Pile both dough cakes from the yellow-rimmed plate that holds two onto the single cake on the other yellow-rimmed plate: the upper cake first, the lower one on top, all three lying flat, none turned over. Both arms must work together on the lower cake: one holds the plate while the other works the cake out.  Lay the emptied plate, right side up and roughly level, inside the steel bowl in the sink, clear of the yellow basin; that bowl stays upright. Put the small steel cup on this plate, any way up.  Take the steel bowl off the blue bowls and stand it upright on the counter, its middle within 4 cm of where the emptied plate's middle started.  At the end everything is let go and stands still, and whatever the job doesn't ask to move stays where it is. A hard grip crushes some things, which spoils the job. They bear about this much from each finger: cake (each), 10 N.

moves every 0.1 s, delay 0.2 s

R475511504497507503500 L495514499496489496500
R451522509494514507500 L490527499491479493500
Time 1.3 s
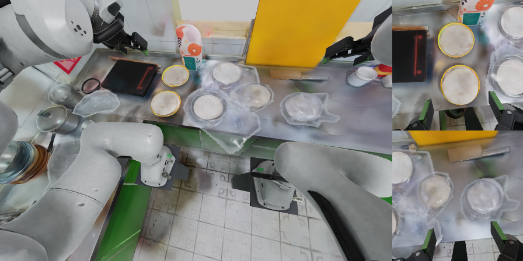C567 R611586343509589545598500482087e569540200 L434585375509588546598499482088e426539225

R436528513493517507500 L487535500489475493500
R441525513494517508500 L489531502490475492500
R442524512494516508500 L490531500490475492500
R439525512493516508500 L489532500490475492500
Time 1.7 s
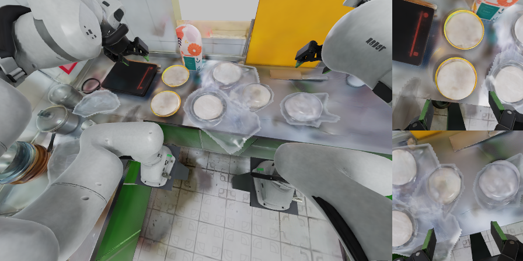C567 R592595346508593536593507463087e568536204 L430596374506593537599489512088e431534229

R439525513493517507500 L489532501490475492500
R440525513493517507500 L489532501490476492500
R440524512494516508500 L489532501490476492500
R440525512494516508500 L490531501490475492500
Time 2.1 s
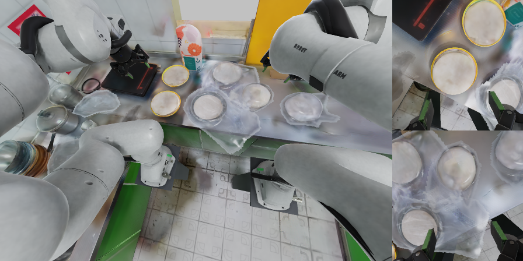C567 R567605351505597525579512440087e566527215 L425609373506597524585482550088e437527239

R440525512494516508500 L489532501490476492500
R440526513493517508500 L489533501490477493500
R442525514493516508500 L489535502491478493500
R443525513494515507500 L489537502492479493500
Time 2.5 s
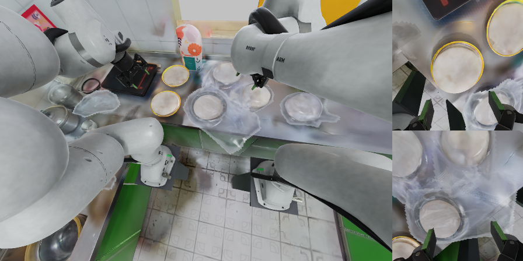C567 R546615354499599517564514424087e564520228 L421621372511598514563483576088e439520251

R443525512495514507500 L489539501492481494500
R445526511495513506500 L488541501493482494500
R448526512495512506500 L489543502493483494500
R450526512495512505500 L487545501494483494500
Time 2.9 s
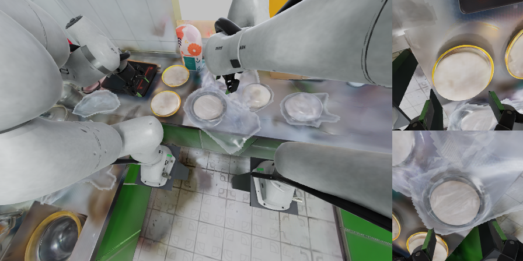C567 R519627359490599508541512410087e564515252 L416639372519598504531490595088e436514271

R452526511496511505500 L488545502493484495500
R452526511497509504500 L488545503494484495500
R455526511497508504500 L493526503497491497500
R456526511497508503500 L497508502
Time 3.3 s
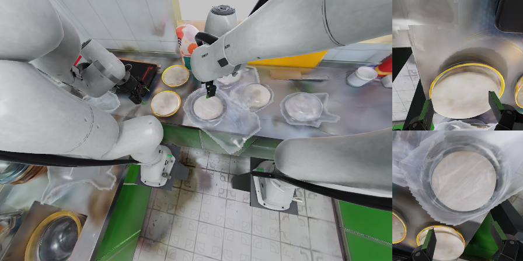C567 R499638363483599504525508403087e567515276 L412657371526597500506499600088e429512291

R456525510497508503500 L502494502
R455525509498507503500 L501497499
R456525510498507503500
R457526511497508503500
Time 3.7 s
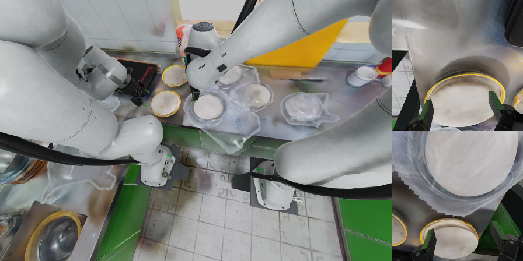C567 R480648367478598501513504401087e570524300 L411661372528596500501500600088e427513298

R456526511497508503500
R457526511498507504500
R474515507499504502500
R492505503
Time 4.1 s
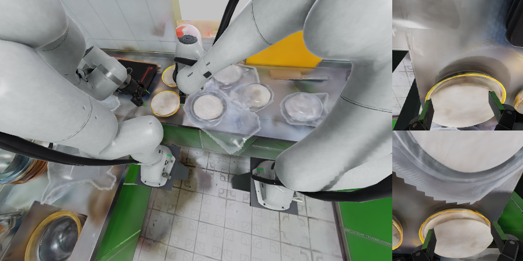C567 R462659370473596499502500400087e562534313 L411662372528596500501500600088e427513298

R504496503
R502498500
R499501498
hold
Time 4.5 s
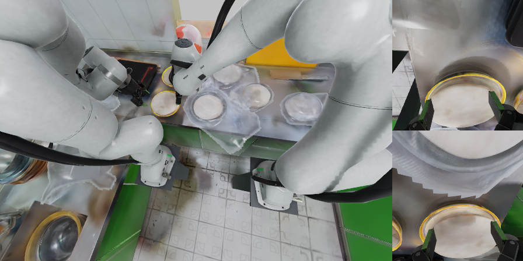C567 R459661372473596500500500400087e559538316 L411662372528596500501500600088e427513298

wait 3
R500508501500500494500 L500510500499500506500
R500517502500500487500 L499519501499500513500
R497521503501500486500 L502524501500500514500
R495519504501500490500 L502520501500500510500
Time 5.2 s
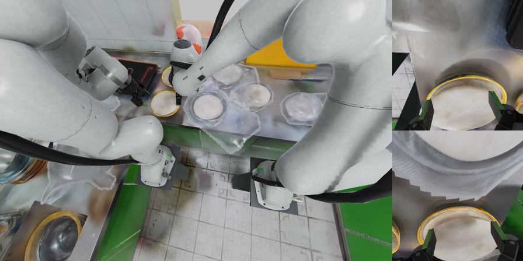C567 R459664371478597499500499400087e557539316 L410664372523597499501501600088e427514299

R501517505501501494500 L500516500500500505500
R501515504500501496500e484508498 L501515501500500504500
R495509501e485504495 L506510500
R492503500 L508505500
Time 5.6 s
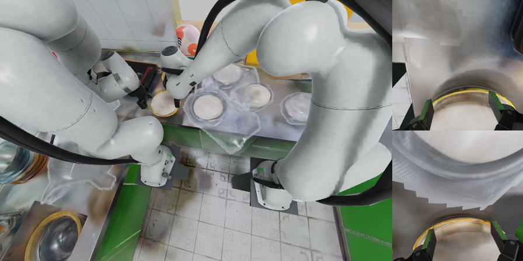C567 R458672372490600499499499400087e549545317 L410672372510599499501501600088e427515306

R492500502 L509500500
R495501503 L508499500
R494500501 L507499499
R495499500e491500494 L506499499
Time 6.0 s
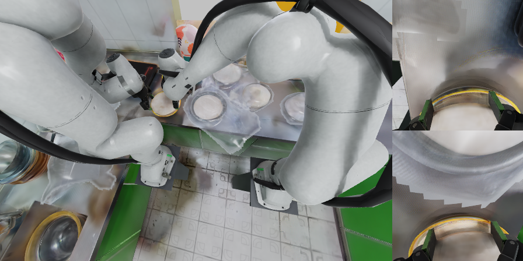C567 R456673372491600499499499400087e545546316 L412674372509600499501501600088e427516309

R496497501e492498492 L505497499
R496495501 L505495499
R497487501 L504487499
R498481500 L504481499
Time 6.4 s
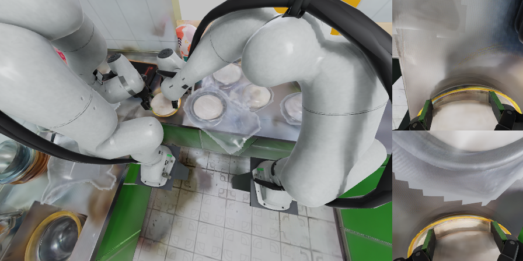C567 R455673372492600499499499400087e543546314 L414674372509600499501501600088e427516308

R498475502 L504476501
R499475503 L505477503
R499485503 L504486502
R498494501e497497495 L503495500
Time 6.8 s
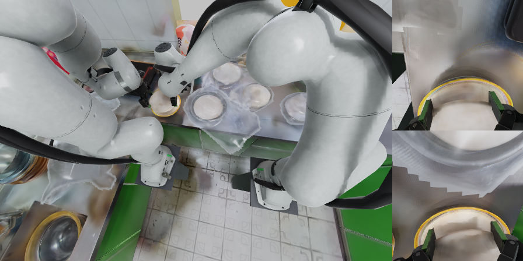C567 R455666373492600499499499400087e544543313 L414667373509600500501500600088e429514301

R497500499e495500496 L503501498
R497499500 L502500499
R497497501 L503500500
R497497501 L503500500
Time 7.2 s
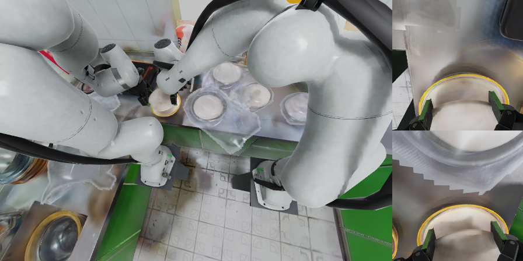C567 R455664373492600499499499400087e544542311 L414664373509600499501501600088e429513298

R498499500 L503500499
R498499500 L502500499
R498499500 L502500499
R500498508501501500500 L504498510500502499500
R501497516501503500500 L507497521500503499500
R504498524500505500500 L509498532500505499500
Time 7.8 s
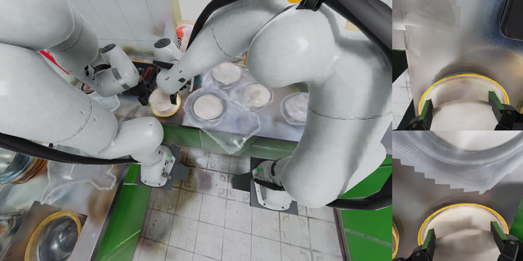C567 R455664374491600499499499400087e544542311 L414664374509600499501501600088e429513299

R504500526500506500500 L509501534499506500500
R504500529500506501500 L509501538499507500500
R504499531500507500500 L510500540499507500500
R505499533500507500500 L511500542499507499500
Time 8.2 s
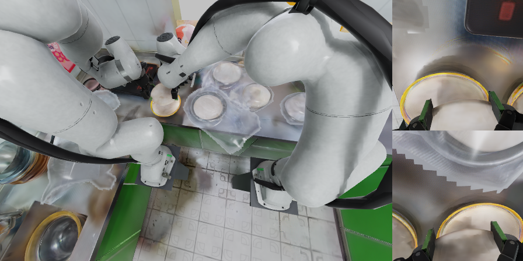C567 R457663383492600501491500400087e544545314 L417664386509600499509500600088e429515307

R504500533500507500500e491516507 L511500542499507500500
R503501534500508501500e490517506 L510501543499508500500
R504500535500508500500 L511501545499508500500
R504502538500508500500 L512503548499508499500
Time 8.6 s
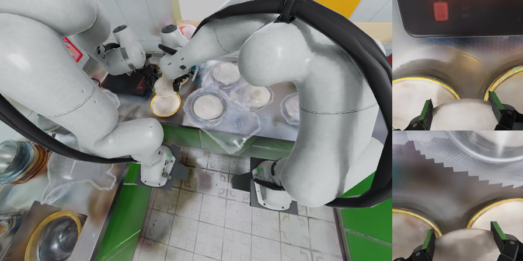C567 R460663396492600501481500402087e543550318 L421664404508600498519500598088e428520319

R505503541500508500500 L513503551499509499500
R504505541500508500500 L513505551499509500500
R504505539500508500500 L513506548499508500500
R502506532500507500500 L511507539499507500500
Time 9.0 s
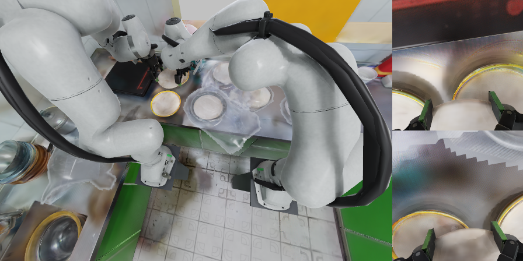C567 R464664412492600502469500405087e541560322 L426665424508600497531500595088e427527332

R501506527500506501500 L509508531499505499500
R498509517500504501500e491527503 L506511519499503499500
R498512511e491522500 L504513511499502499500
R497510504 L503512503
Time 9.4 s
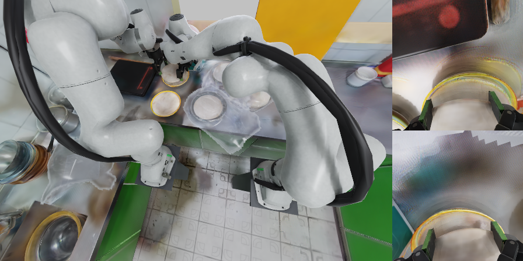C567 R466668424492600502460499408087e539573327 L429668440508600496540500592088e427536342

R496507503 L502508501
R497502502 L502503499
R497500502 L502501499
R497500501 L502501499
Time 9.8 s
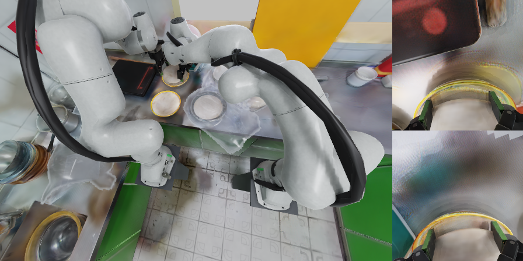C567 R466671425492600502459499409087e537578327 L430672442508600496541500591088e427539346

R497500501 L502501499
R497500501 L502501499
R497500501 L502501499
R497500501 L502501499
R497500501 L502501499
R503499498 L496500501
R509498496 L490499504
R511487495 L488487505
R511478495 L488476504
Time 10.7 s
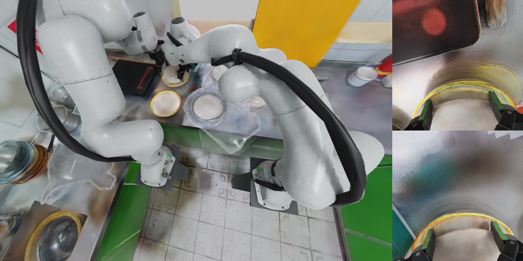C567 R467671425492600503459499409087e537577327 L429672442508600496541500591088e427539346

R503473491501496499500 L492470495500503500500
R500477486501491499500 L492472486501506499500
R491485476503481500500 L490483468503512496500
R486492469504473500500 L488490455505517494500
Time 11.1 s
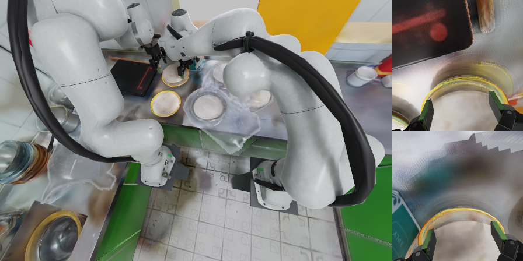C567 R468662423491600504463500407087e539566324 L427663442509600496544500590088e426536342

R483497464505470501500 L487494448507519493500
R484496465505469500500 L489493449507520493500
R487497466505468501500e502477485 L489494452506520493500
R487499466505468501500e503480486 L488496453506520493500
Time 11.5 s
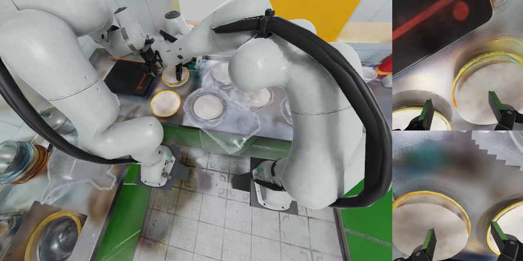C567 R460658411488599506502506400087e540555319 L423658425516599499565490576088e424526329

R487503466505467501500 L487500455507521493460
R488504467505466500500 L487502455507522493460
R491507468506465501500 L486505458507522493460
R492509468506464501500 L486507459507523492460
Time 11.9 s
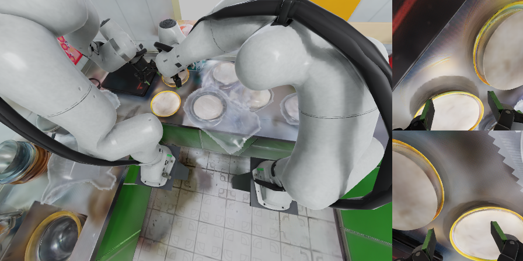C567 R453657397484598507549514414087e541547314 L419657406526597501583477551080e423519316

R492512466506463501500 L486508459507523492460
R491512468505463501500 L485509459507523492470
R491511468505463501500 L485508460507523492480
R492511468506463501500 L485508460507523492490
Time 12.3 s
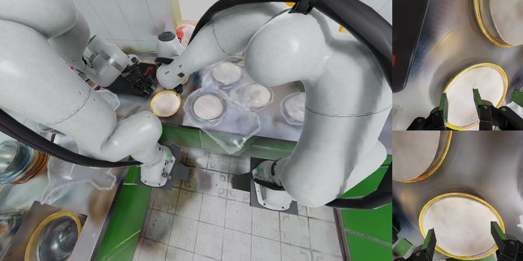C567 R447660383479598505586521454087e544544314 L414661389536593499592464517040e422517311

R496508481503480500500 L490504476504513495500
R502505495500496500500 L496500493501503499500
R505501504 L500498503
R503502501
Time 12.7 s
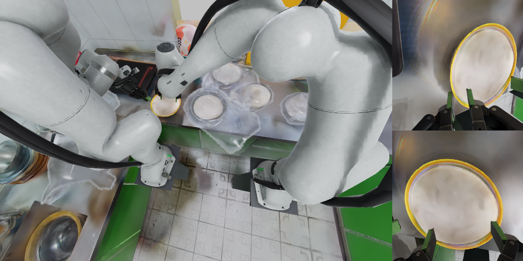C567 R443663372475597502597525491087e546544315 L409664376544590495589456492024e420517309

R502502498 L496500498
R503502500 L497500499
R502501501
hold
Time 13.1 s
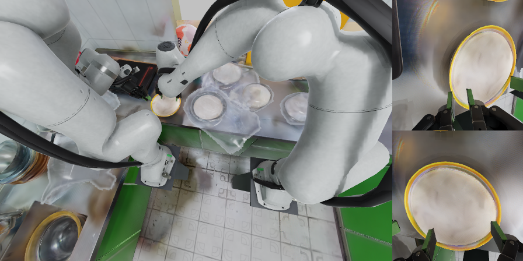C567 R444663373476597502597524491087e546544315 L410663376543590495590456492024e420517309

hold
hold
R501511499 L499509500500500498500
R502521499 L499518500500500496500
R502523500 L500524501500500496500
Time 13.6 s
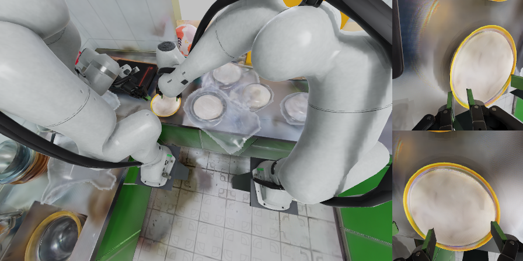C567 R444663374476597502597524491087e546544315 L409663376543590495590456492024e420517308

R501517501 L501521503
R500508501 L504512503
R499507500 L505508502
R495505501 L506505501
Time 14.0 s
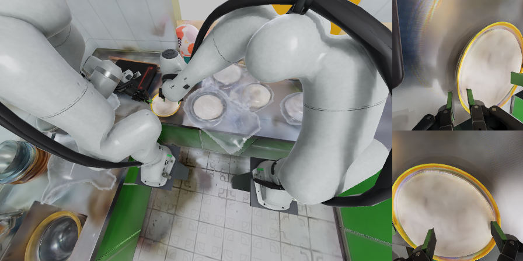C567 R446672373476597501597524491087e545548317 L409671376547588495588453492024e415520315

R491502502 L506503501
R489500502 L505501501
R489500501 L502500501
R491501501
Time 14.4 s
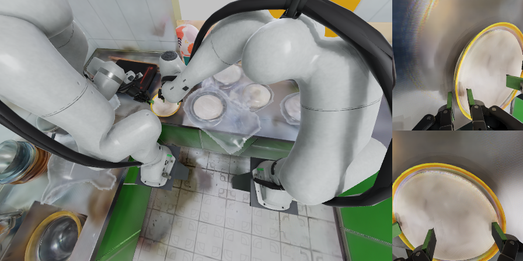C567 R444673373476597501597524491087e543549318 L411673376547588495588453492024e415520316

R493501501
R496501501
R497501501
R498501501
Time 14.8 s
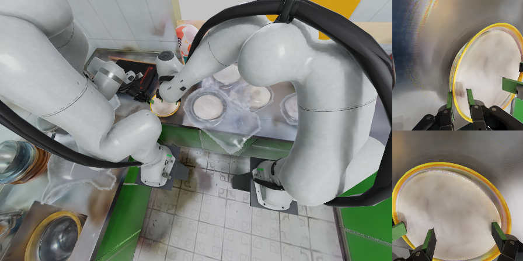C567 R441673373476597501597524491087e542551318 L411673376546588495588453492024e415520316

R498500501
R498500501
R498500501
R498501500
hold
R504500499
R509500499
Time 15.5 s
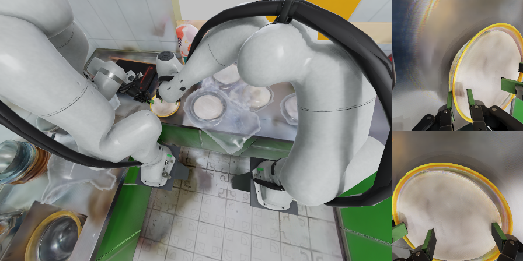C567 R441673374476597502597524491087e542551318 L411673376547588495588453492025e415520316

R515500498
R518500498
R513499497
R510498497 L498500500
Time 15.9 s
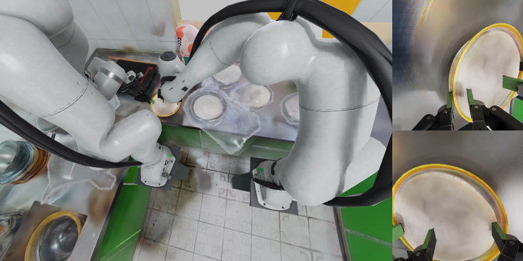C567 R444673374476597502597524490087e543550318 L412673376547588495588453492025e415520316

R506500498 L498500500
R504500498
R501502499
R499503499
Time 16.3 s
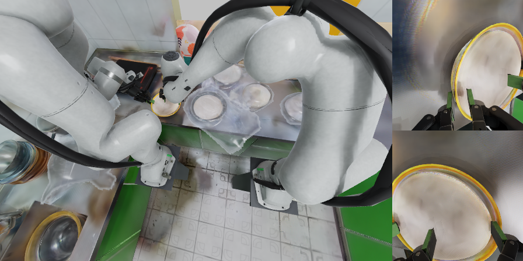C567 R446673373476597502597524491087e545548317 L412673376547588495588453492025e415520316

R497506499
R498506500
R499506500
R499507500
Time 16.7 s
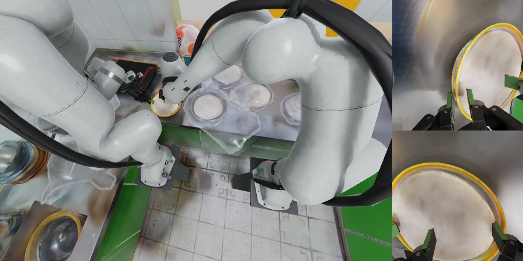C567 R445674373476597502596525491087e544550318 L412673376547588495588453492025e415520316

R498507500
R498505500
R496502500
R494500501
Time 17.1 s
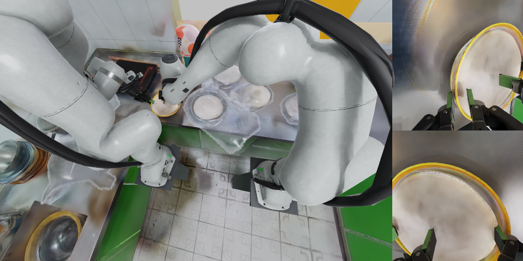C567 R444676373476597502597524491087e542551318 L412673376547588495588453492025e415520316

R495495501501499501500
R498490501501500503500
R500482500501500505500
R500477498500500506500 L502500500
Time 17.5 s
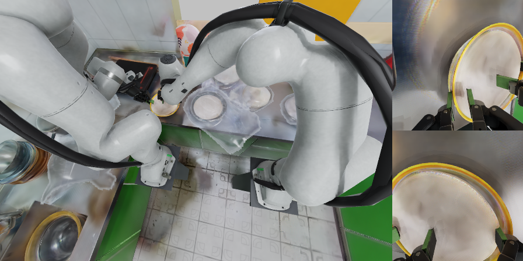C567 R442676374475597502596525491087e542552318 L411673376546588495588453492025e415520316

R499475498500500506500 L502500500
R498477498500500506500
R496476498500499507500
R495475498500499507500
